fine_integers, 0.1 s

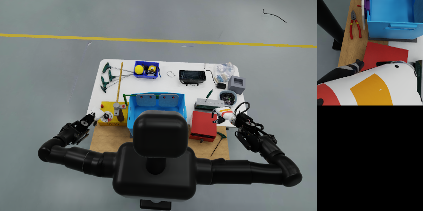R 340 -311 270, -6 60 -80, 99 11 0, 21, tips -40 129 184, -44 173 202, -47 126 145, -65 132 133, -87 137 128. L 383 408 81, 0 0 -100, 93 -37 0, 73, tips 34 87 195, 36 190 206, 41 119 149, 61 124 139, 84 127 136. Camera -169 -10 1284, 50 2 -87, 6 -100 2
34001,-31093,26986,-17298,-19385,-5866,2067,-4037,12917,18393,-4393,17302,20247,-4654,12571,14499,-6498,13166,13280,-8737,13677,12836,38276,40819,8061,-26033,-17554,-32,7336,3414,8745,19466,3602,19009,20557,4122,11916,14924,6140,12395,13936,8420,12690,13646

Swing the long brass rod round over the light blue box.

33994,-31102,27005,-17291,-19380,-5858,2724,-4031,13000,18359,-4405,17215,20240,-4653,12571,14498,-6498,13166,13280,-8740,13677,12842,38449,40519,7959,-26083,-17510,35,7964,3417,8772,19472,3603,19005,20558,4122,11916,14924,6140,12395,13936,8421,12690,13647
